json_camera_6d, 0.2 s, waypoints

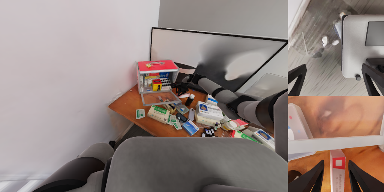R 311 -19 739, -18 70 69, -13 -71 69, 39. L -233 471 594, -1 63 78, 100 1 0, 89. Base. Camera 569, 1 -70 -72
{"right": {"position": [0.311, -0.019, 0.739], "rotation": [-0.976, -0.034, -0.213, -0.126, -0.712, 0.690], "gripper": 0.039}, "left": {"position": [-0.233, 0.471, 0.594], "rotation": [0.011, -0.777, 0.629, 1.000, 0.013, -0.001], "gripper": 0.089}, "base": [0.000, 0.000, 0.000]}

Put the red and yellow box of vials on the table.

{"right": {"position": [0.311, -0.049, 0.714], "rotation": [-0.975, -0.071, -0.208, -0.089, -0.737, 0.670], "gripper": 0.041}, "left": {"position": [-0.233, 0.471, 0.594], "rotation": [0.011, -0.776, 0.630, 1.000, 0.013, -0.001], "gripper": 0.089}, "base": [0.000, 0.000, 0.000]}
